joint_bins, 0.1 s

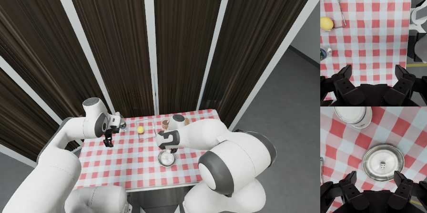R joints 29 -11 -8 -163 18 151 24, 329 -99 116, -6 17 -98, -90 -44 -2, 75. L joints -1 -41 0 -155 -1 112 45, 321 245 300, -3 -1 -100, -100 1 3, 85. Camera -113 -42 1066, 66 -2 -75, -6 -100 -3

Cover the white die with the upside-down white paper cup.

124 132 127 133 123 128 126 225 128 128 128 128 128 128 128 255
